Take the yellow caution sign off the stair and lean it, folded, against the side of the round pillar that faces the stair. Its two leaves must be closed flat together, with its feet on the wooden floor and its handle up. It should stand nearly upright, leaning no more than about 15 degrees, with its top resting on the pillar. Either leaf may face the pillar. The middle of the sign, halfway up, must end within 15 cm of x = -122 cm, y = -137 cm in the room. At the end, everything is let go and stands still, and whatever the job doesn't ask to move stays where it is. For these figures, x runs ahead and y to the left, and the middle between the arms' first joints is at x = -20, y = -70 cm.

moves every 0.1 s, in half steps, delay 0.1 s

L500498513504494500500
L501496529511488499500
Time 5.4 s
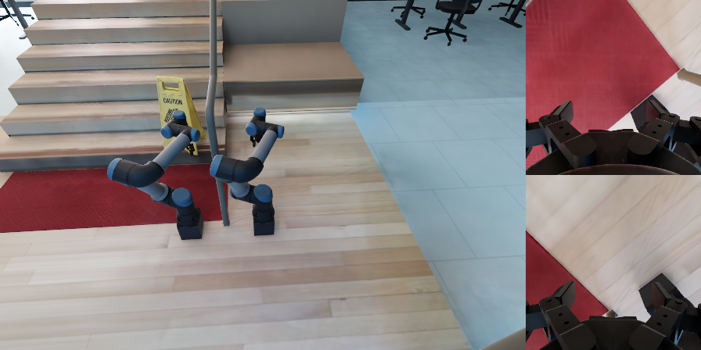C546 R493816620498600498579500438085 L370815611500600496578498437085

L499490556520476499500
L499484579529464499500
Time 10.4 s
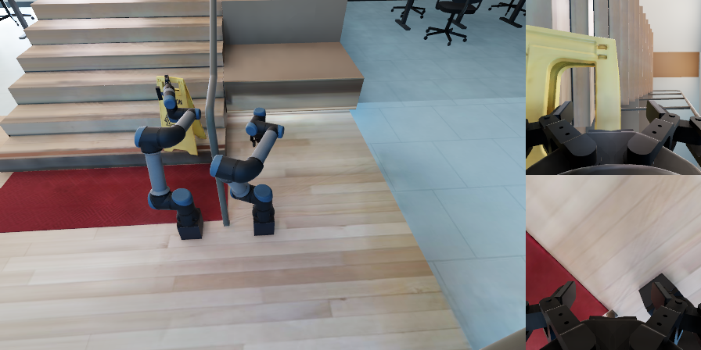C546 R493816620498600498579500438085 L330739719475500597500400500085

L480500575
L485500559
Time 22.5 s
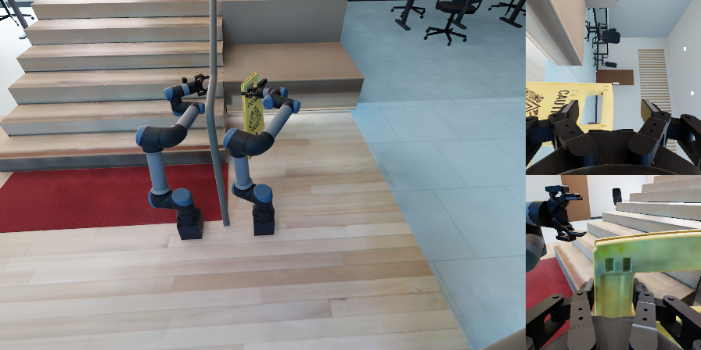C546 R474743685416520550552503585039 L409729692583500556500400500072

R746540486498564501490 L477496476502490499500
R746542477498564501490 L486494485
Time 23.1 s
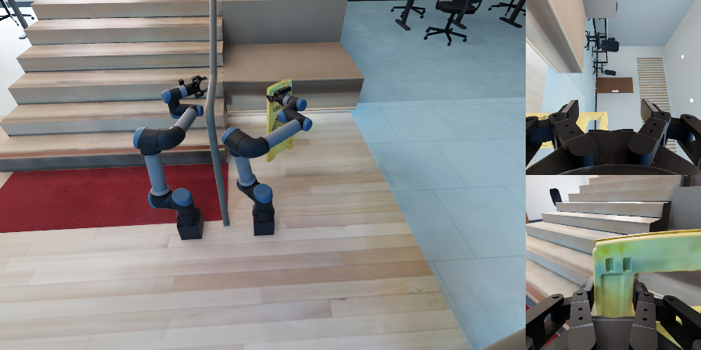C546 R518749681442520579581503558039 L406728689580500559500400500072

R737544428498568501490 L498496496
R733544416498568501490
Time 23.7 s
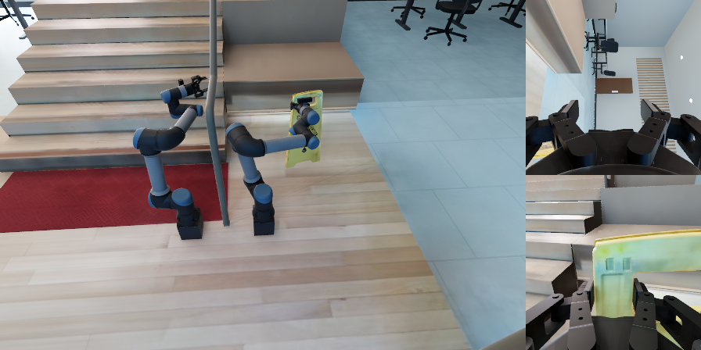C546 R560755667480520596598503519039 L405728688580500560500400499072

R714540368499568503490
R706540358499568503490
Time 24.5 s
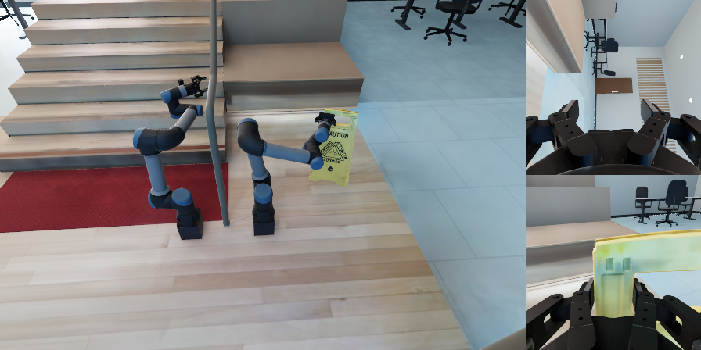C546 R607761631534520592594503465039 L405728688580500560500400499072

R658536302499564503490
R650536295499562503490
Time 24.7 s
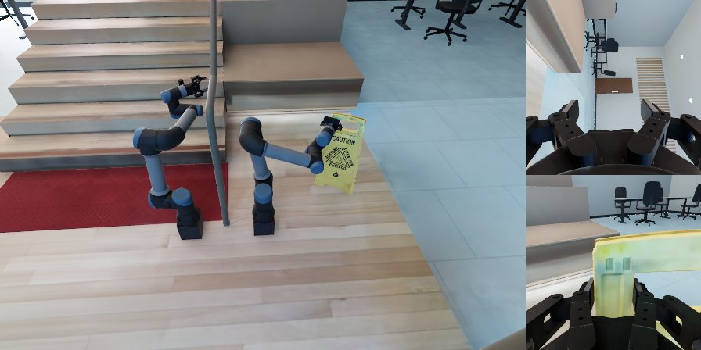C546 R617763620545520587588503453039 L405728689580500560500400499072

R643534290501560502490
R632534282501560502490
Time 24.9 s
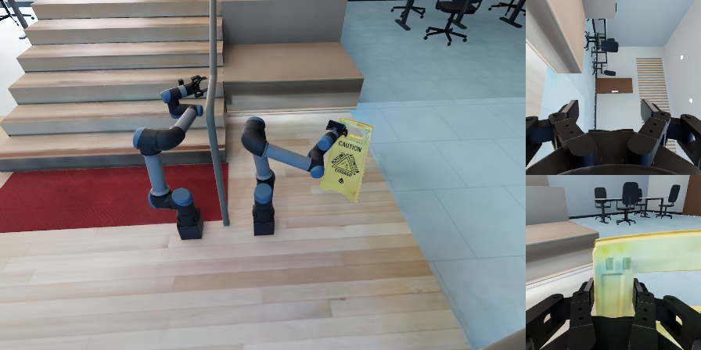C546 R624764611554520582583503445039 L405728689580500560500400499072

R623532277502558504490
R614532273502558504490
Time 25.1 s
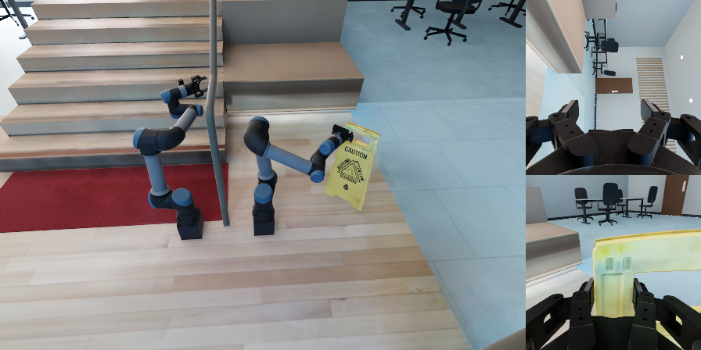C546 R632765599563520575576503435039 L405728689580500560500400499072

R605530268502556504490
R591528280499552503490
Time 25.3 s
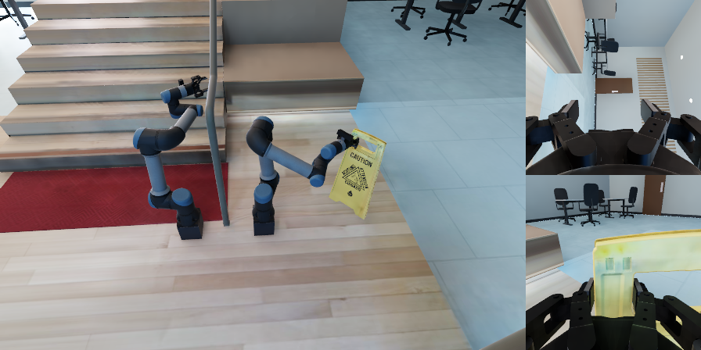C546 R640767582573520565566504425039 L405728689580500560500400499072

R580524290499548503490
R564522316499542503490
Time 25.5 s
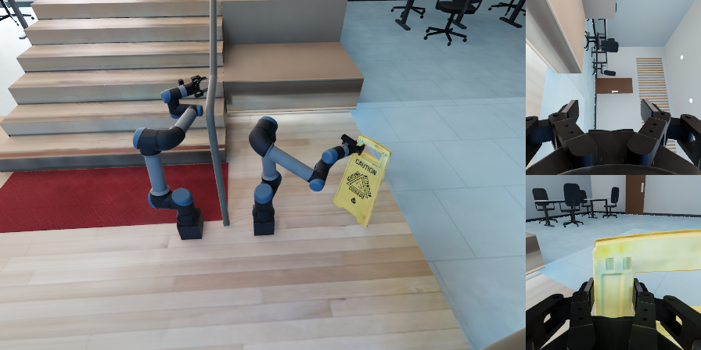C546 R646768569580520557557504418039 L405728689580500560500400499072

R553518337501536502490
R539516368501528502490
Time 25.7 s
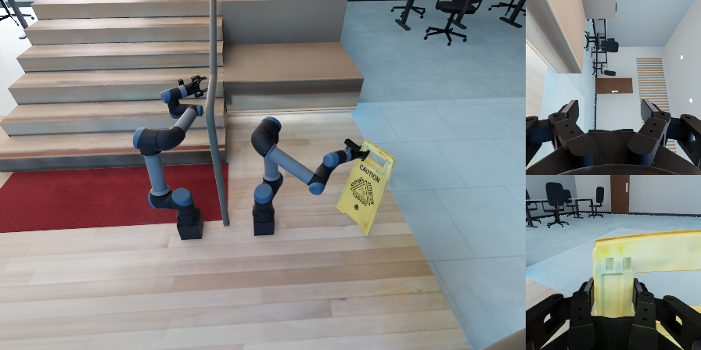C546 R649769558584521550550504414039 L405728689580500560500400499072

R531514393501522502490
R521512427501516502490
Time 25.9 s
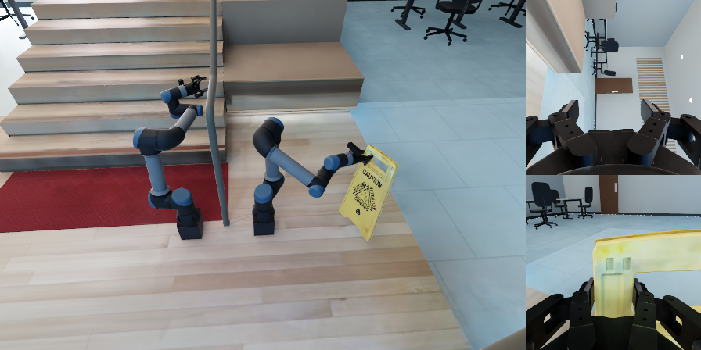C546 R651769551587521545545504411039 L405728689580500560500400499072

R514510453501510502490
R508508471501506502490
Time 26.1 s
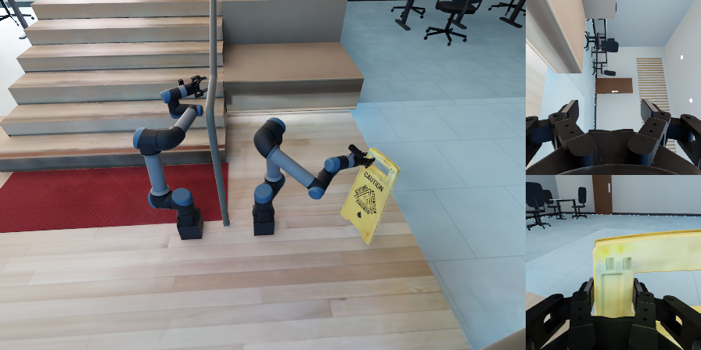C546 R652769547588521543543504410039 L405728689580500560500400499072

R505508484
R504508489
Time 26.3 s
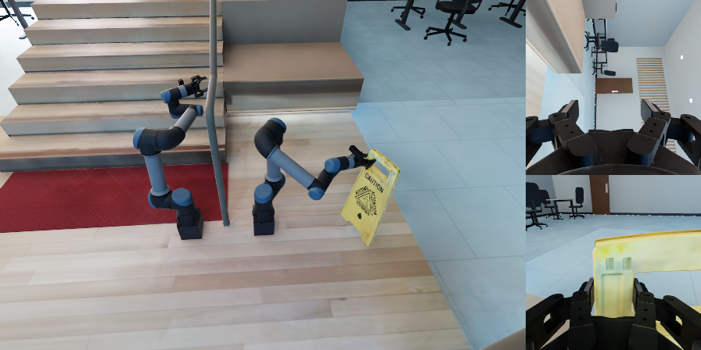C546 R652769546588521542542504409039 L405728689580500560500400499072

R504508491
R504506494
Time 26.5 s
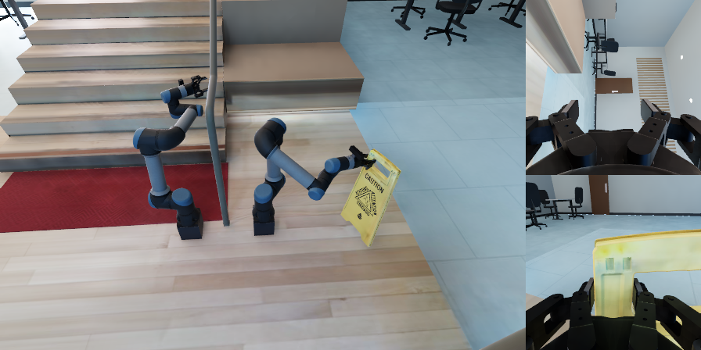C546 R653770545588521542542504409039 L405728689580500560500400499072

R503506496
R502504499
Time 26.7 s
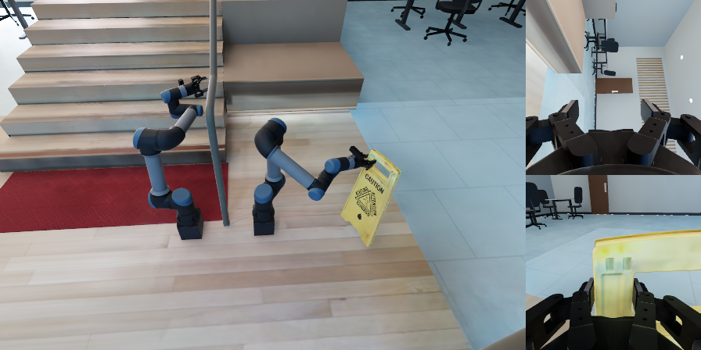C546 R653770545589521542542504409039 L405728689580500560500400499072

hold
hold
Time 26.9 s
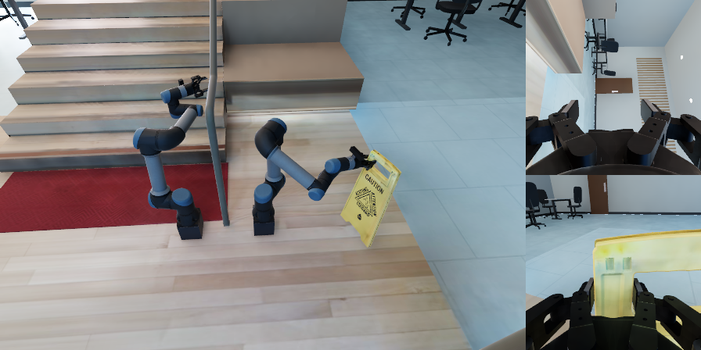C546 R653770545589521541541505409039 L405728689580500560500400499072

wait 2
R501498488499504498490
R504498476499506498490
R509500446499512498490
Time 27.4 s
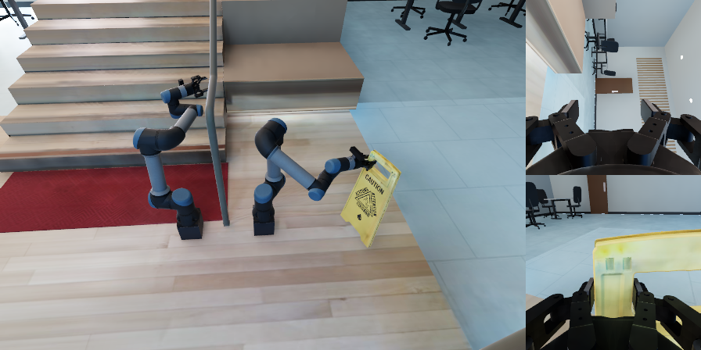C546 R653770544589521541541505409039 L405728689580500560500400499072

R514502421499516498490
R519504385499522498490
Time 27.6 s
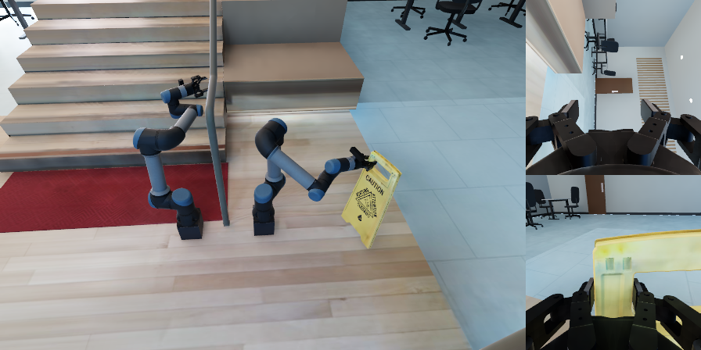C546 R654770541590521539539504408039 L405728689580500560500400499072

R523504359499526498490
R525506322499532498490
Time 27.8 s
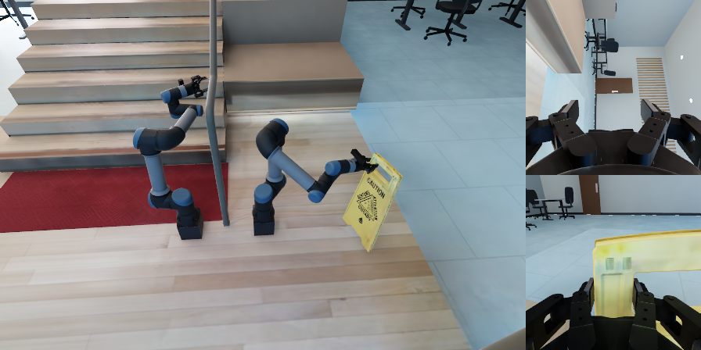C546 R655771536591521536535504407039 L405728689580500560500400499072

R525508295500538500490
R521508275500540500490
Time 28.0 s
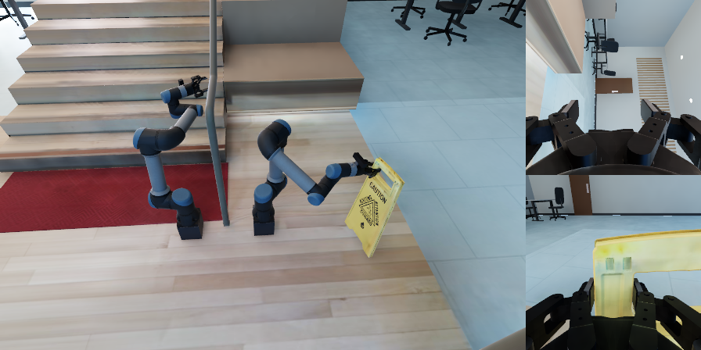C546 R657771524594520528528504404039 L405728689580500560500400499072

R517508261500542500490
R509508254500540500490
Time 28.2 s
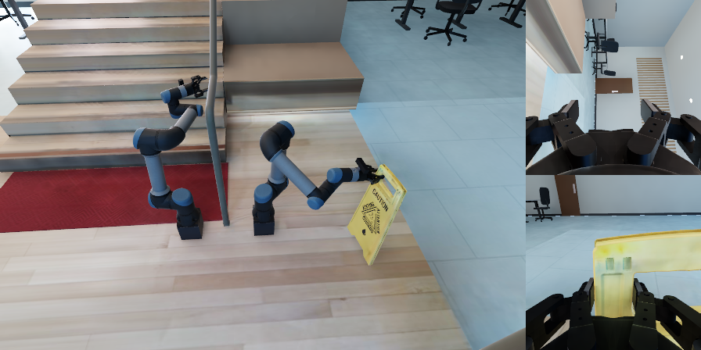C546 R658772510596521520519504402039 L405728689580500560500400499072

R503506252500540500490
R495506250500538500490
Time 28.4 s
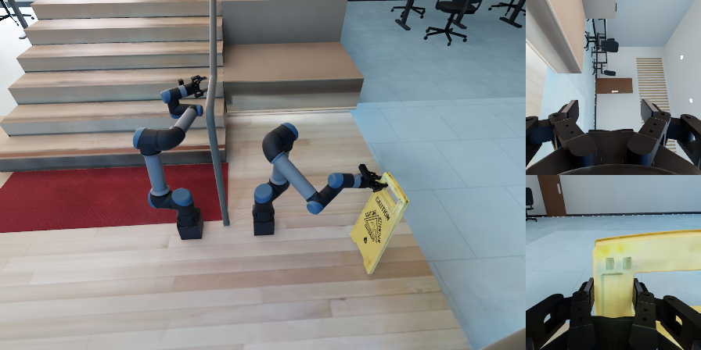C546 R659772499597521514513504401039 L405728689580500560500400499072

R489506250500538500490
R483508251500536500490
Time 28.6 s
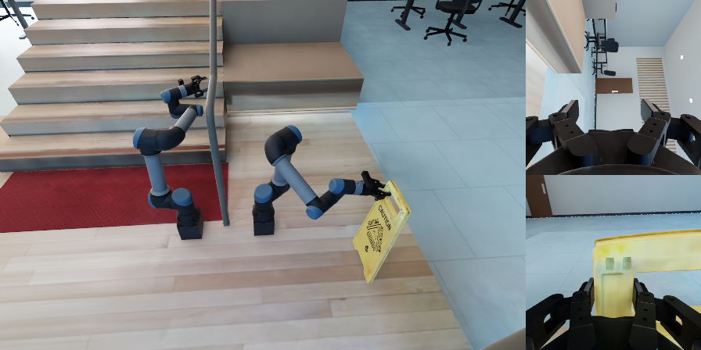C546 R659773484598521506505504400039 L405728689580500560500400499072

R476508252500536500490
R472508252500534500490
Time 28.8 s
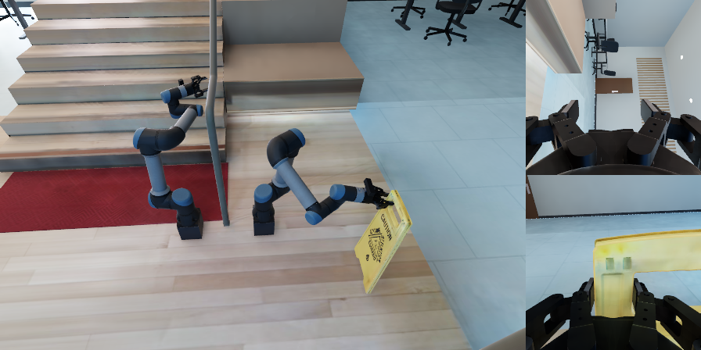C546 R658773469598521499498504400039 L405728689580500560500400499072

R467508252500532500490
R463508252500532500490
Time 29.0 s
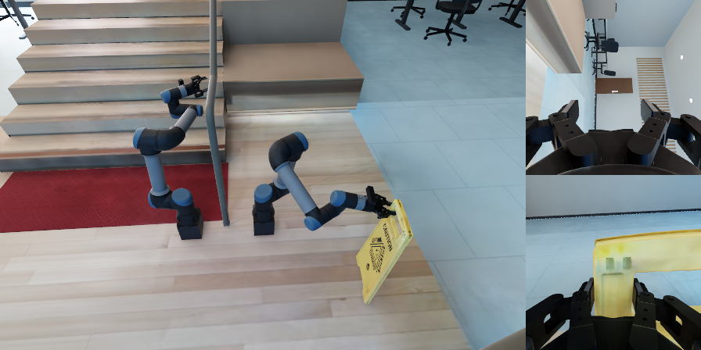C546 R656774451597521490489504401039 L405728689580500560500400499072

R458508252500530500490
R455510254500528500490
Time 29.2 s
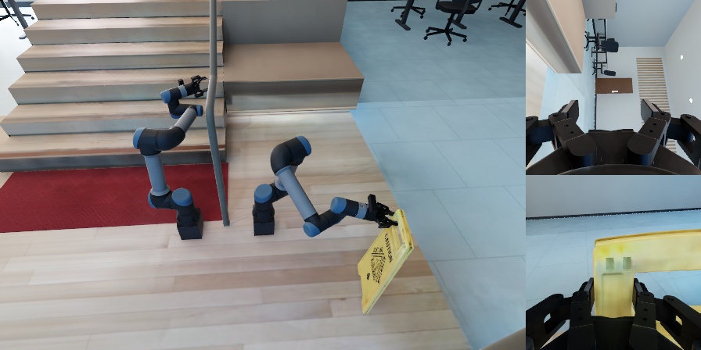C546 R655774440597521485484504401039 L405728689580500560500400499072

R453510255500528500490
R451512256500526500490
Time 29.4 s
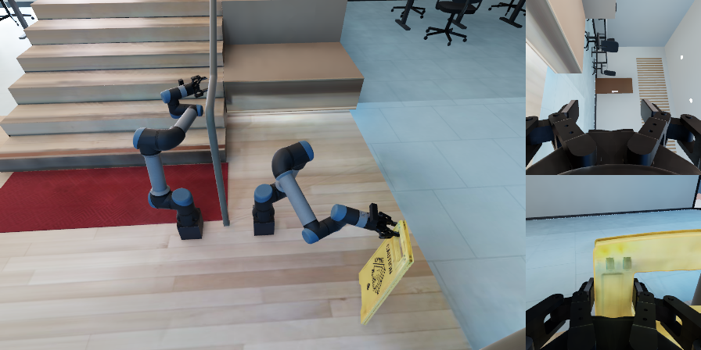C546 R652775422595521478477504403039 L405728689580500560500400499072

R451512256500526500490
R451514256500524500490
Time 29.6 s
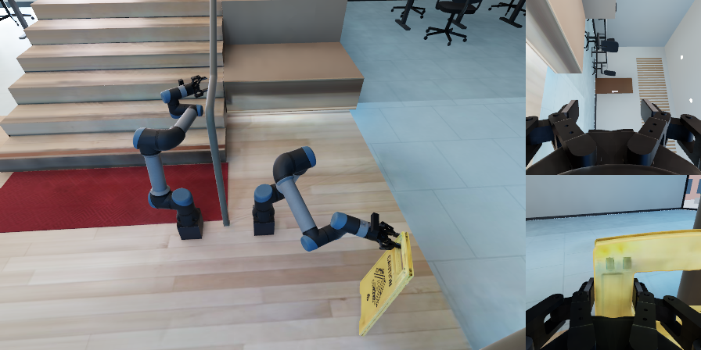C546 R649776407594521473471504404039 L405728689580500560500400499072

R451514256502524499490
R454516257502522499490
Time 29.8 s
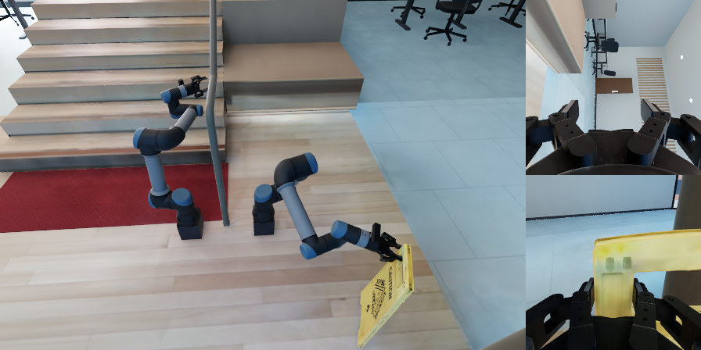C546 R646777393593521468467504406039 L405728689580500560500400499072

R458518255502520499490
R463520261500518500490
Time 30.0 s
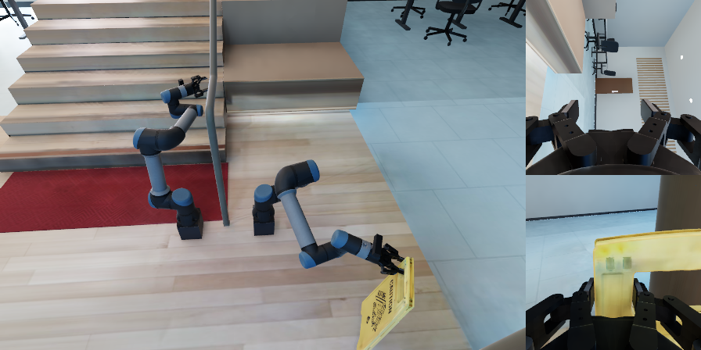C546 R644777378591521464463505407039 L405728689580500560500400499072

R470520267500518500490
R478520292500516500490
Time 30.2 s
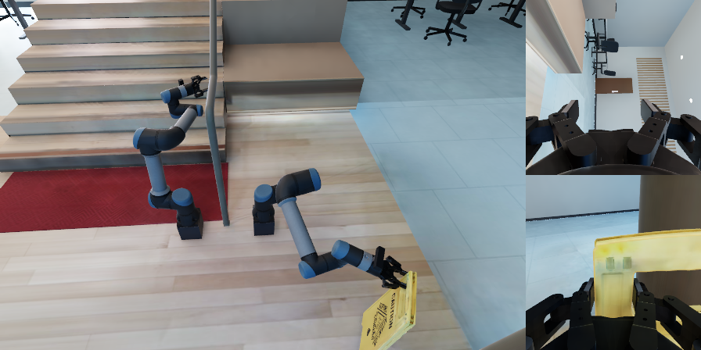C546 R642779364590521461459505409039 L405728689580500560500400499072

R486520312500514500490
R492518350500510500490
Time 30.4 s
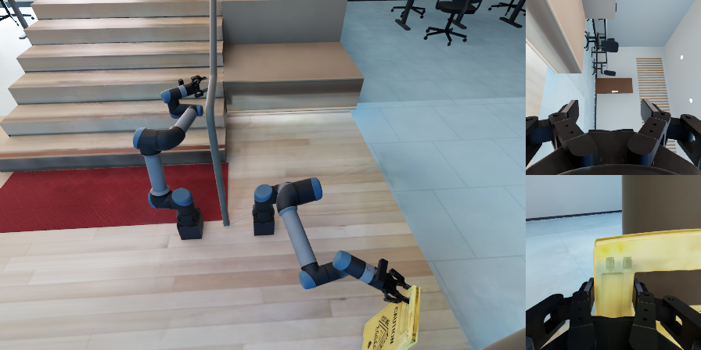C546 R641780351588521458456505410039 L405728689580500560500400499072

R497516378500508500490
R499512413
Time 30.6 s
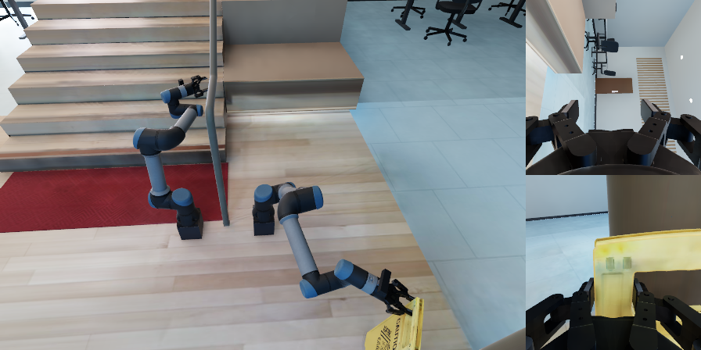C546 R641781344588521457455505411039 L405728689580500560500400499072

R500508437
R498504461
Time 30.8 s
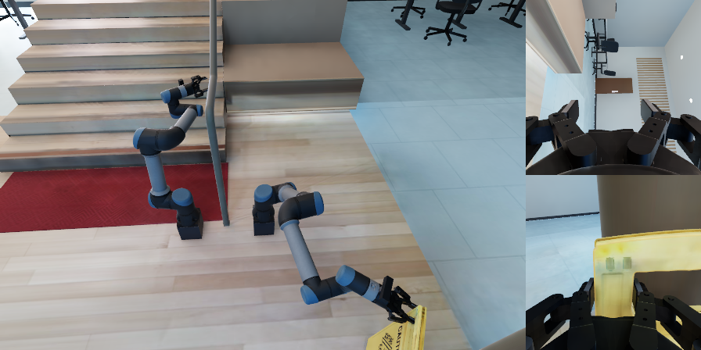C546 R641782338587521455454505412039 L405728689580500560500400499072

R499502476
R497502486
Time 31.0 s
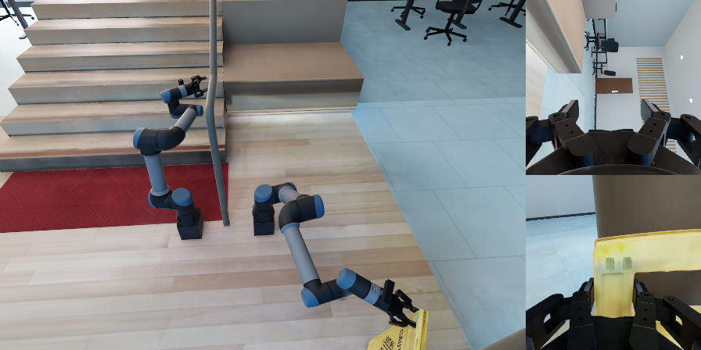C546 R641782336587521455453505412039 L405728689580500560500400499072

R498500492
R497500495
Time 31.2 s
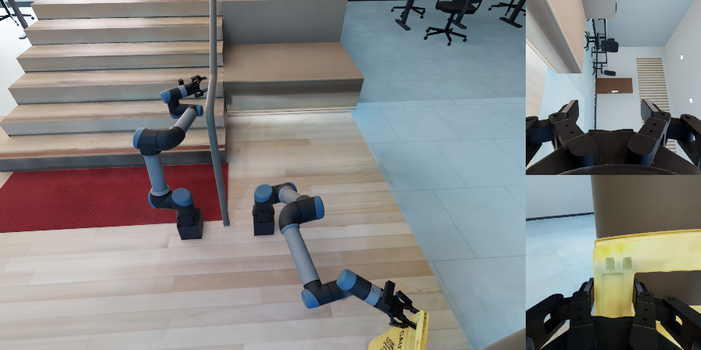C546 R641782335587521455453505412039 L405728689580500560500400499072

R496500497
R496500497
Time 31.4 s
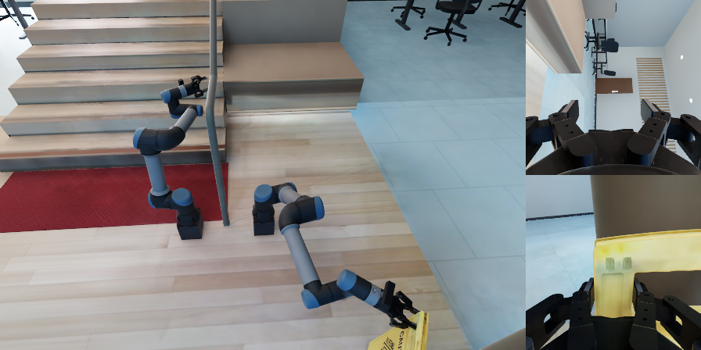C546 R641782335587521455453505412039 L405728689580500560500400499072

hold
hold
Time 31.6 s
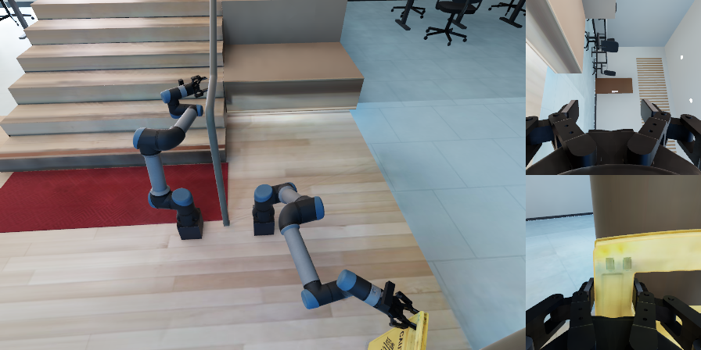C546 R641782335587521455453505412039 L405728689580500560500400499072

hold
hold
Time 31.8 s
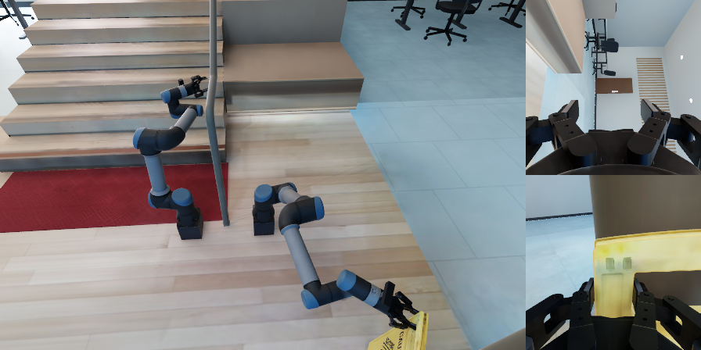C546 R640782334587521455453505412039 L405728689580500560500400499072

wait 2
R503502501
R505502502500502500490
R505504502
R507506501
R508506503503502501490
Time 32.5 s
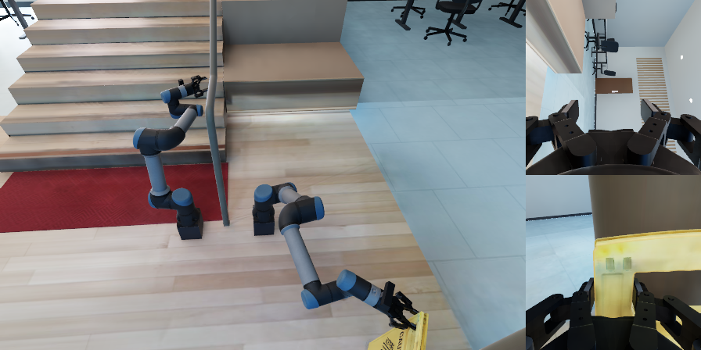C546 R641782334586521454452505412039 L405728689580500560500400499072

R508508503
R508508503503504501490
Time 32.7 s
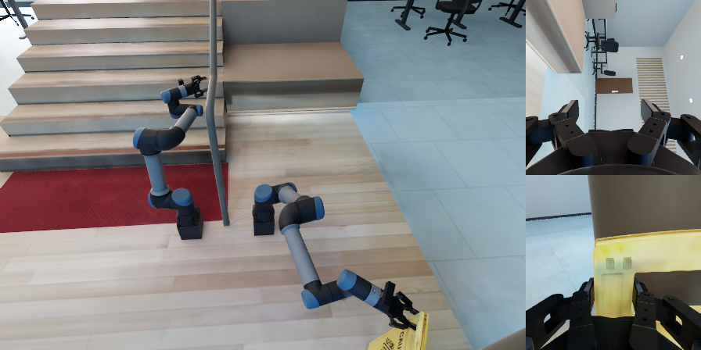C546 R641782334586521454452505412039 L405728689580500560500400499072

R510510502
R511508504
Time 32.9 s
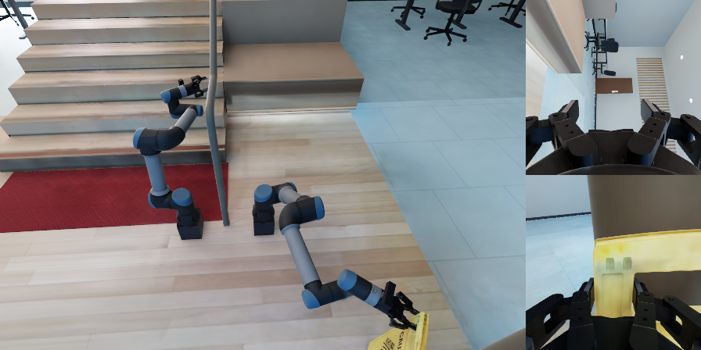C546 R641783334586521453451506413039 L405728689580500560500400499072

R509506504
R509506504500502500490
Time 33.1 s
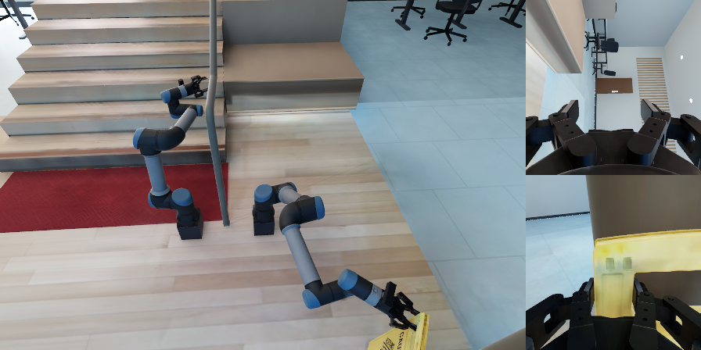C546 R641783334586522453451506413039 L405728689580500560500400499072

R509506504
R506506504
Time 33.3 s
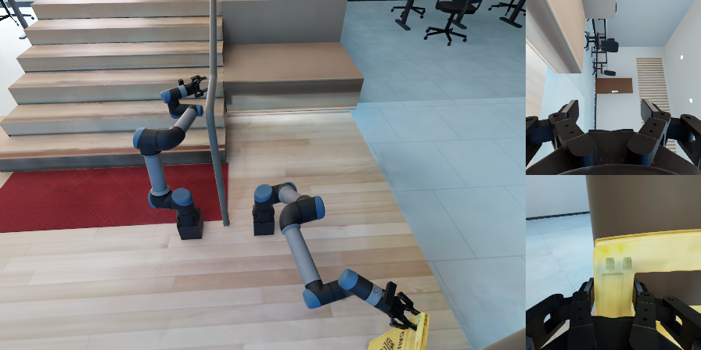C546 R642783334585522453450506413039 L405728689580500560500400499072

R506508504
R504510504
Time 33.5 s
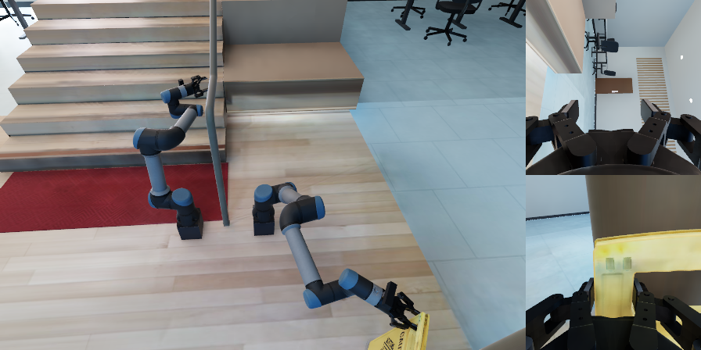C546 R642783334585521452450506414039 L405728689580500560500400499072

R504512503
R504512503
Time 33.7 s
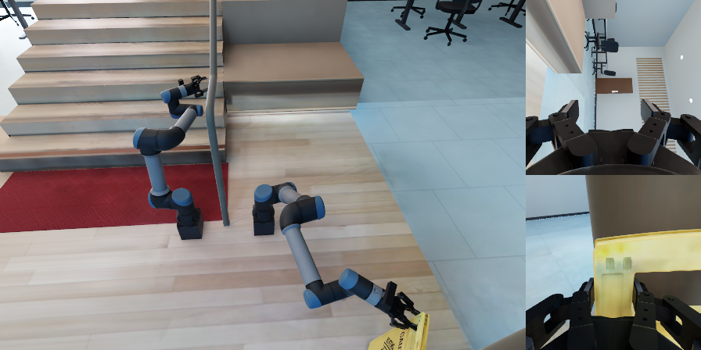C546 R642784334585521452450506414039 L405728689580500560500400499072

R504512503
R504512503
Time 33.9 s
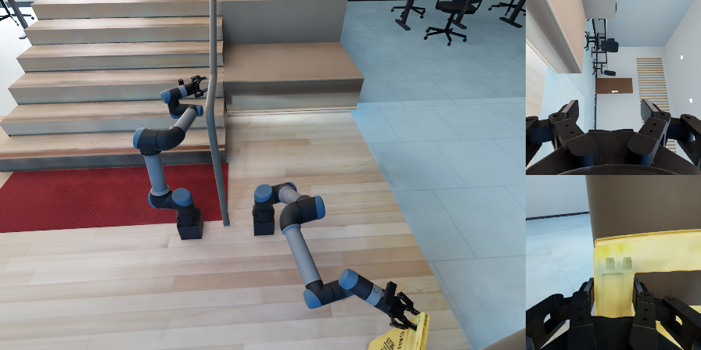C546 R642784334585521452450506414039 L405728689580500560500400499072

R504512503
R504514503
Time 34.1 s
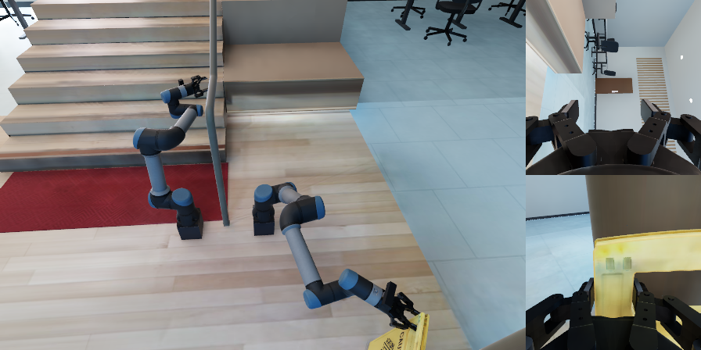C546 R642784334585521452450506414039 L405728689580500560500400499072

R504514503
R504514503
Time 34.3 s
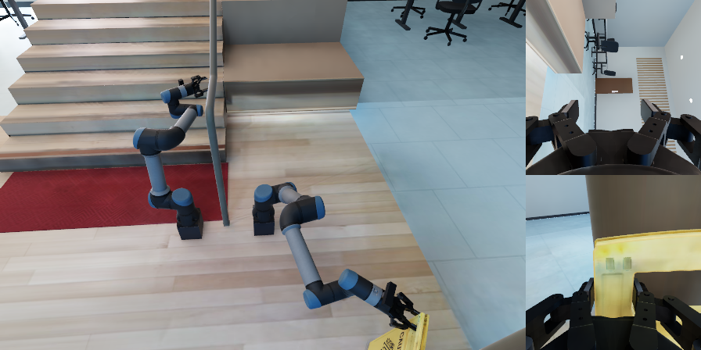C546 R642785334585521452450505414039 L405728689580500560500400499072

R504514503
R504514503
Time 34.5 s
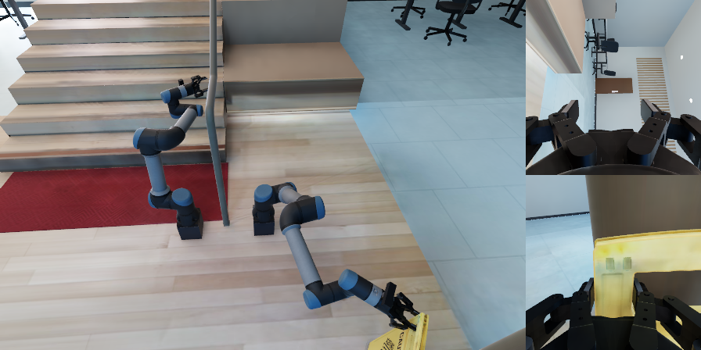C546 R642785334585521452450505414039 L405728689580500560500400499072

R504514503
R504514503
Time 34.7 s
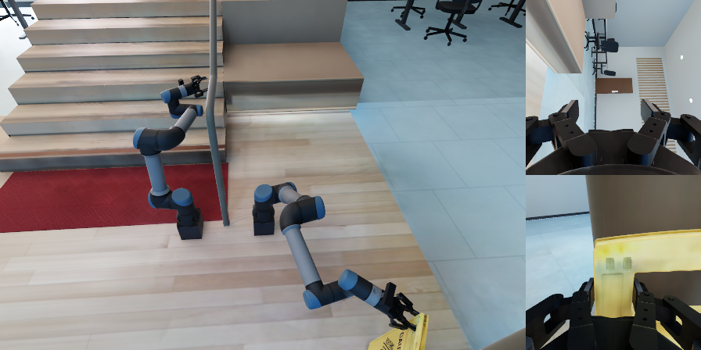C546 R642786334585521452450505414039 L405728689580500560500400499072

R504514503
R504514503
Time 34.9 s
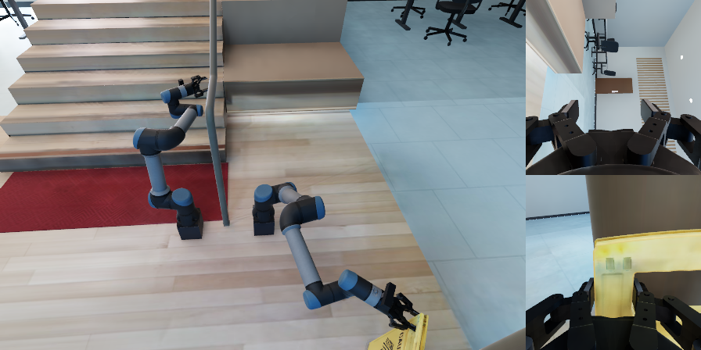C546 R642786334585521452450505414039 L405728689580500560500400499072

R504514503
R504516503
